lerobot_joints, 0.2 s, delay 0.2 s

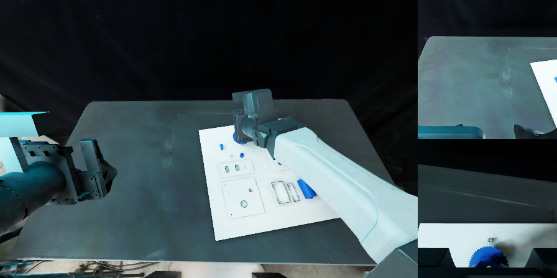R joints 18 128 102 -21 6 6, 539 -90 64, 68 11 -73, 17 -99 0, 30. L joints 1 72 72 -41 -1 0, 338 258 232, 75 2 -67, 2 -100 -1, 74. Camera 232 14 552, 51 3 -86, 1 -100 -2
{"right_j1.pos": 17.6, "right_j2.pos": 128.0, "right_j3.pos": 101.9, "right_j4.pos": -20.9, "right_j5.pos": 5.6, "right_j6.pos": 6.0, "right_grip.pos": 40, "left_j1.pos": 0.7, "left_j2.pos": 72.2, "left_j3.pos": 71.7, "left_j4.pos": -41.2, "left_j5.pos": -0.5, "left_j6.pos": 0.0, "left_grip.pos": 100}

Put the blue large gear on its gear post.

{"right_j1.pos": 18.3, "right_j2.pos": 128.6, "right_j3.pos": 101.7, "right_j4.pos": -19.9, "right_j5.pos": 6.2, "right_j6.pos": 6.5, "right_grip.pos": 26, "left_j1.pos": 0.7, "left_j2.pos": 72.2, "left_j3.pos": 71.7, "left_j4.pos": -41.2, "left_j5.pos": -0.5, "left_j6.pos": 0.0, "left_grip.pos": 100}
